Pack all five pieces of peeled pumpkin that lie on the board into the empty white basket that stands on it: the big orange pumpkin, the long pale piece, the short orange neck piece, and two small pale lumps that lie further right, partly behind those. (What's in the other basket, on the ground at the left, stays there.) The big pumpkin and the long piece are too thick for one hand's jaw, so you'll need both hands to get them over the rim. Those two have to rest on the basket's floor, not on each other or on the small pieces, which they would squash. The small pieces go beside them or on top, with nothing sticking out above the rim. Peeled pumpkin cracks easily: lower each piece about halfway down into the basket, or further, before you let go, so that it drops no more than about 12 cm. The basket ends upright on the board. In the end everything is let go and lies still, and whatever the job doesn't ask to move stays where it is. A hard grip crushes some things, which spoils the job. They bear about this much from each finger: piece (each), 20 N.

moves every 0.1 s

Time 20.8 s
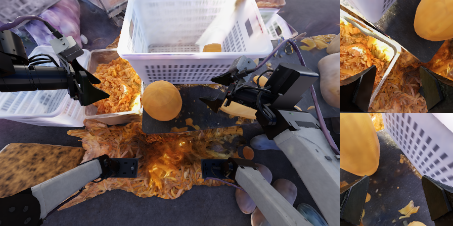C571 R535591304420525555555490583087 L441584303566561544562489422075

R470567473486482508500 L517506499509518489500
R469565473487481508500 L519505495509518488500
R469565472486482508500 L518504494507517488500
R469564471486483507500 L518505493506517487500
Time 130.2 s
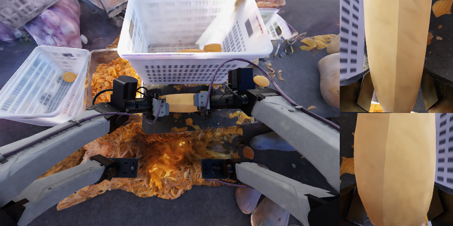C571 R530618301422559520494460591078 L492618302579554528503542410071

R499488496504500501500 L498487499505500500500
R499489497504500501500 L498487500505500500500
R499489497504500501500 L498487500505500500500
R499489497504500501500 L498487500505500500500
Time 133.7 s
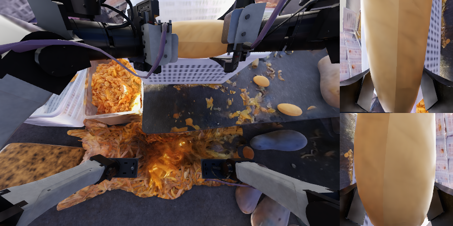C571 R531557323420543542495425566078 L493555323573543553501576435071

R498472545505502499500 L509466542506503497500
R498474548506503498500 L508468544506503497500
R498474549507503498500 L508469544507504497500
R498478551508503498500 L508473546507504497500
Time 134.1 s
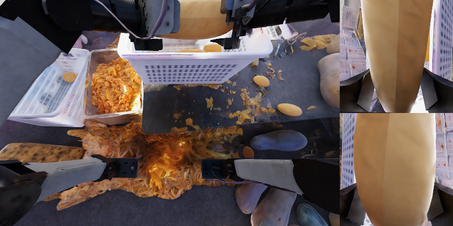C571 R532553334422545544495426567078 L493552334573544552501576435071

R498483553508503499500 L507478547507504498500
R498486552509504499500 L507482545507504498500
R498492552509504499500 L507488546507504498500
R498495553510504498500 L506492546508504498500
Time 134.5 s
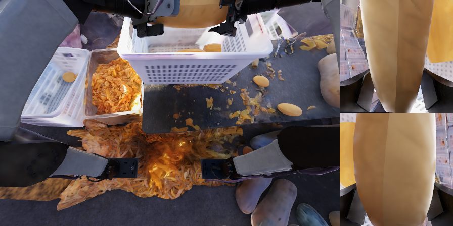C571 R532555347424546545497427569078 L494554349572547551499574433070

R497494554511504498500 L506491546509504498500
R497496555513504498500 L505493546510503498500
R497497555514504499500 L506494546511503499500
R498497554514504499500 L506494544511504498500
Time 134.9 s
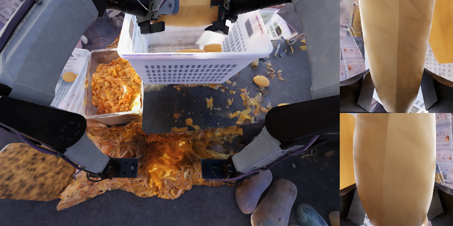C571 R532561357426548546498429570078 L493560359571549551498573432070

R498499555515504499500 L506496544512503498500
R498502555515503499500 L506498543512503498500
R498501553515504498500 L507498541512503498500
R499502553516504498500 L508500542513503497500
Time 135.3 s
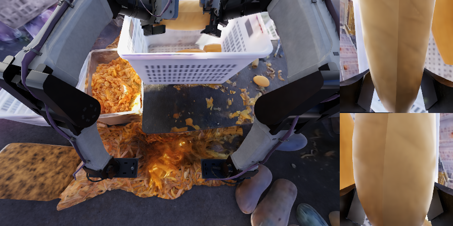C571 R532572368427549547499431572078 L493571371569552550497571430070

R500504551517503498500 L508501541514503497500
R500499547517503498500 L508497536514503497500
R500499544516503498500 L508495533514503497500
R499497540515502498500 L508492530513503497500
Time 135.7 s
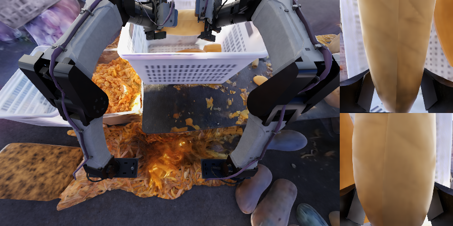C571 R532582375427550546499432573078 L493582378568554549497570429070

R499494537515502498500 L508488528514503497500
R499490535516502498500 L509483527514503497500
R499484531516502498500 L509476523515503497500
R500482530516501499500 L509474521515503497500
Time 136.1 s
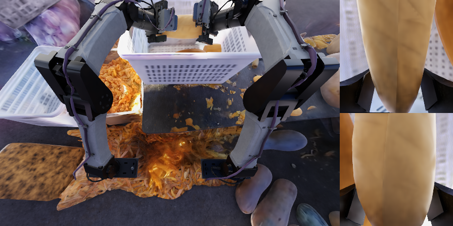C571 R532588378427551546500433574078 L493587381568555549496569428070

R499483529515501499500 L508474520514503496500
R499484529515501499500 L508475520514503496500
R500486528515501499500 L509477520514503496500
R500486528514501499500 L509477520514503496500
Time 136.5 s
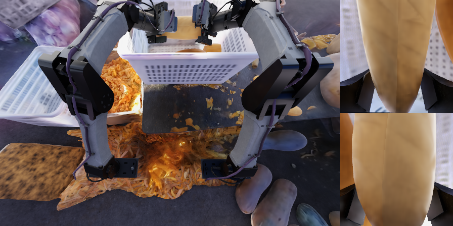C571 R532590379427551546500433574078 L493589382567555549496569428070

R500487528514501499500 L509477520514503496500
R500488527514501499500 L509477520513503496500
R501486526514501499500 L509475518513503496500
R501482524514501499500 L509472517514504496500
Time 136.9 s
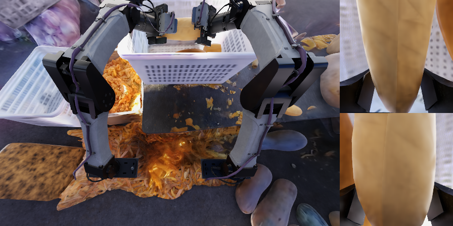C571 R532592380427551546500433574078 L493591383567556549496569428070

R500480523514501499500 L509470515514504496500
R501480523514501499500 L509469515514504496500
R501480523514501499500 L509470515514504496500
R501480521513501499500 L509471514513503496500
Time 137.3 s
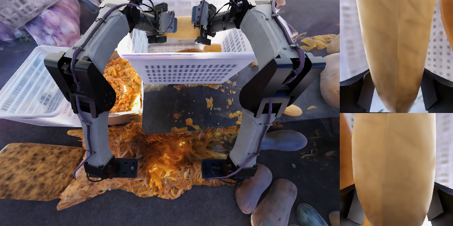C571 R532590382427550547500431572078 L493589385567554551496571430070

R501483518512501499500 L509474510511503496500
R501487513509501499500 L508479507508503496500
R501493509506501499500 L507485504505502497500
R501497506503501499500 L507489501503502497500
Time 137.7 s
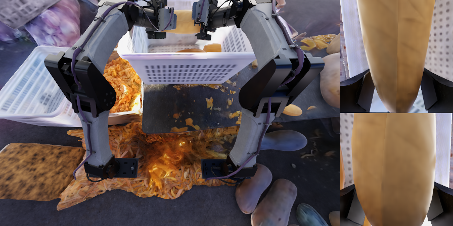C571 R532587386427545551500425566078 L492585388568549555496577436070

R501500504 L507493498501502497500
R501502502 L507495497500502497500
R501504501 L506497496499502497500
R501504500 L506498496499502498500
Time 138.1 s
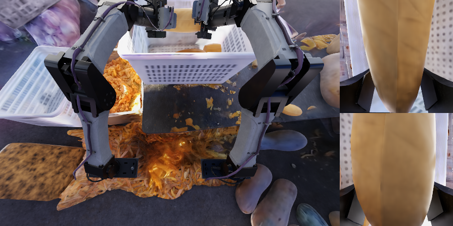C571 R532586386427545552500424565078 L492584388568548555496578437070

R501504500 L506498496
R500504500 L505498496
R500504500 L505498497
R500504500 L504498497
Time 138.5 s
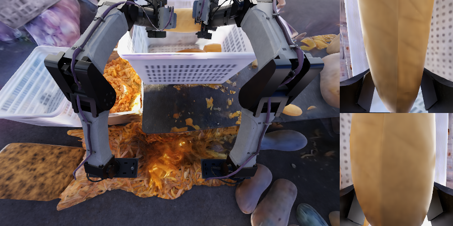C571 R532586387427545552500424565078 L493584388569548555496578437070

R500504500 L504498497
R500504500 L503499498
R501504500 L503499498
R501511504 L503506502
R501518508 L504513506498500499500
R502528513499500500500 L504522511
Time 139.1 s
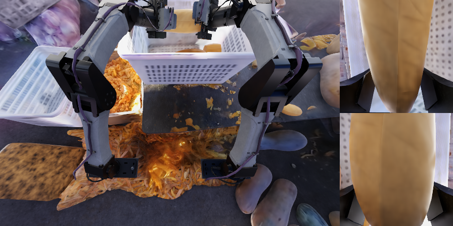C571 R533588387428545552501425566078 L493586389569548554496577437070

R503535517498500500500 L505529515
R502533517 L504527515498499500500
R501525515 L504520514
R500510509 L503505510
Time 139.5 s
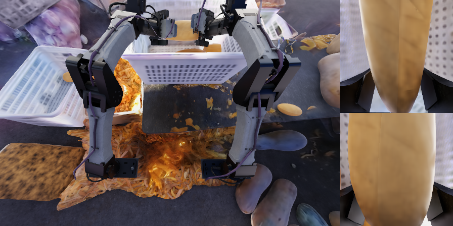C571 R534601392428548551501428570077 L494599393569551552496574433070

R499503507503498500500 L502499508
R499500507503498501500 L502496508503499500500
R499502508503498501500 L502497508503499500500
R498504504 L501501507
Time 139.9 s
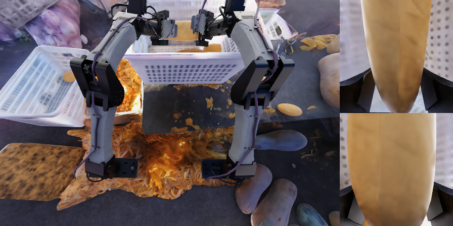C571 R535603395429547552501426568077 L495600394569550552497574433070

R497507501 L501506506
R497507501 L501506506
R497506501 L501504507
R498505502 L501503508
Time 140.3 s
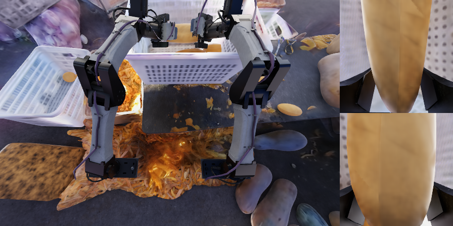C571 R535606395429548551501428569077 L495603395569551551497573432070

R498504503 L502502509503499501500
R497501502501497501500 L501499508503499501500
R496498501501497501500 L500497506503499501500
R496496498501497501500 L500495504502499502500
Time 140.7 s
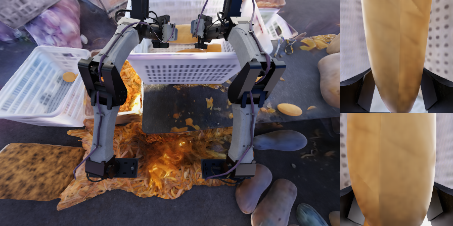C571 R536608397429547552501427568077 L496605396569550552497574432070

R496496496 L500495502
R495496495 L499495502
R495496495 L499495502
R494496495 L498495502
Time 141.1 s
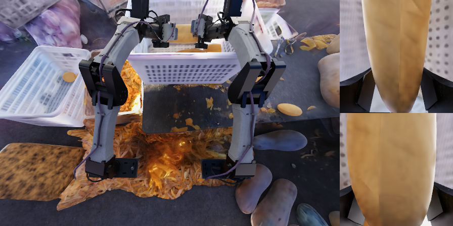C571 R536608397429547552501427568077 L496604396570550551497573432070

R495497495 L498496502
R494497495 L498497502502499501500
R494497495 L498497502502499501500
R494497495 L498497502
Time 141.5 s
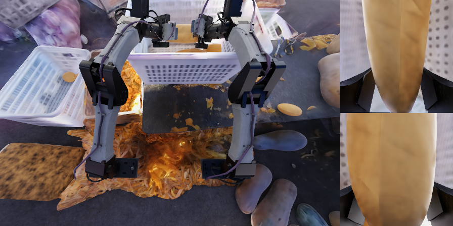C571 R536608397429547552501427568077 L496604396570550551497573432070

R493499494499498501514 L494509501499498503518
R492501494498498501511 L489520500497496504518
R493504492495499502508 L484525499495496505512
R492511489491500502500 L477530500494494506500
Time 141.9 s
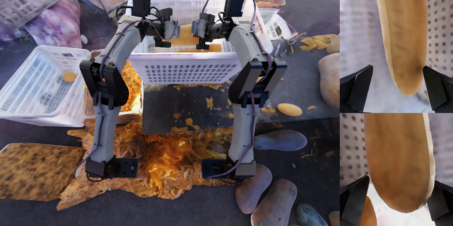C571 R540609398433550556501426567087 L499599397572545552497578437087

R487511484490495506500 L468548496487492508500
R485511483490494507500 L462563495483491509500
R481509485492494507500 L462574493480491510500
R477506487493493508500 L464580491478491510500
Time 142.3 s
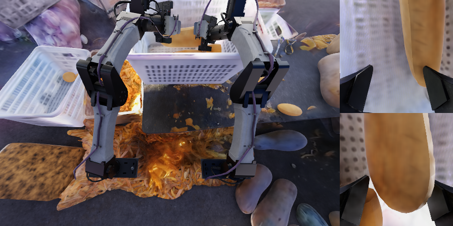C571 R543611397435552555501428570087 L500593397574540554497582443087

R475505487494492508500 L464580491477491510500
R475505487494492508500 L464577491477491510500
R475505487494492508500 L464575491478491510500
R475504487494493508500 L463575491478490510500
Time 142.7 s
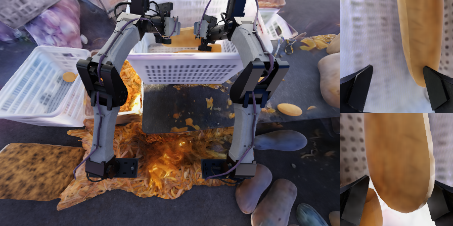C571 R543611397435552555501428570087 L499595397573541554497581442087

R476504487494493508500 L465574491478491510500
R480500487495492508500 L472556490482492508500
R483494487496492508500 L483530490487496506500
R483484489499491508500 L497507489493500502500
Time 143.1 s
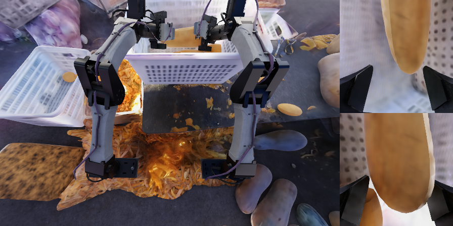C571 R543611397435553555501429570087 L492604398568549555497576435087

R484473491503490507500 L506484489498503500500
R483473491503491507500 L507483491
R483474492502491508500 L506485491
R482474493502492509500 L505493490497502500500
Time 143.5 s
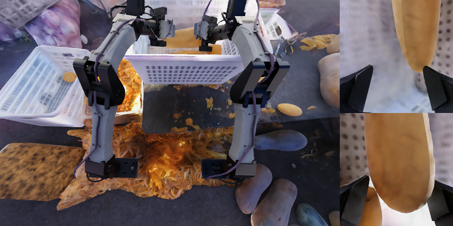C571 R544611396435554554499429570087 L492600398568547556497578438087

R482473493503492509500 L505500488495502500500
R481473494503492510500 L505502488494502500500
R481473494503492510500 L505502488494502500500
R481473494503492510500 L505502489495502500500
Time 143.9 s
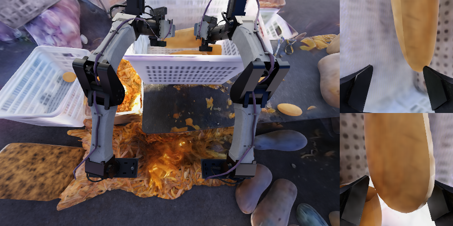C571 R544611396435554554499429570087 L492600397569548555497577436087

R481473494503492510500 L503501492496501500500
R481473494503492510500 L502499495
R481473494503492510500 L501501497
R481473494503492510500 L501503498
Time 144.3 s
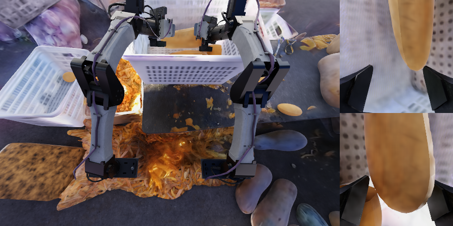C571 R544611396435554554499429570087 L492599396569550553497575434087

R481473494503492510500 L501502500
R481473494503492510500 L501502500
R481473494503492510500 L501502500
R481473494503492510500 L501502500
R481473494503492510500 L501502500
R481473494503492510500 L501502500
R481473494503492510500 L501502500
R481473494503492510500
R481473494503492510500 L501502500
R481473494503492510500
R481473494503492510500
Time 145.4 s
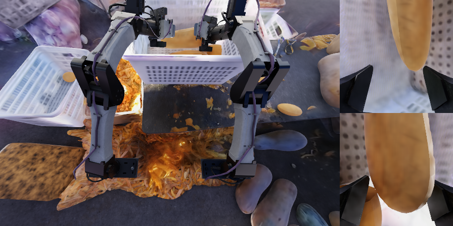C571 R544611396435554554499429570087 L492600395569550553496575434087

R481473494503492510500
R481473494503492510500
R481473494503492510500
R478472494502492510500 L499497500
R475471493502493510500 L498495500
R472469493502493511500 L498494499
R469469493501493511500 L497491498
R467468492501494511500 L497490498
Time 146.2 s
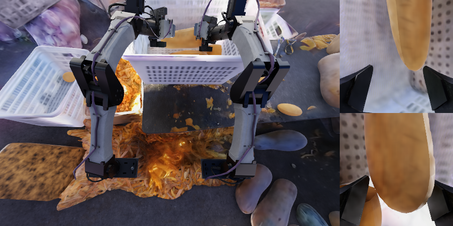C571 R544611396435554554499429570087 L492599395569550553496575434087

R464468492500494512500 L496490498
R461468492500494512500 L495491498
R457467491500494512500 L494492497
R454467490500494512500 L493493496
